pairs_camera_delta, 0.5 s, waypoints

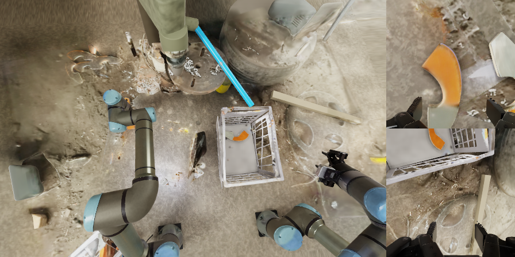R 542 133 688, 21 -21 96, 19 -95 -25, 58. L -394 -82 1068, -5 20 98, -74 -66 10, 88. Camera 1113, 6 -21 -98

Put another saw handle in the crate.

R: rotation rx=+0.1 ry=+0.1 rz=+0.0 grip=+1 | L: position x=+0 y=+0 z=+22 rotation rx=-0.1 ry=+0.3 rz=+1.6 grip=-25
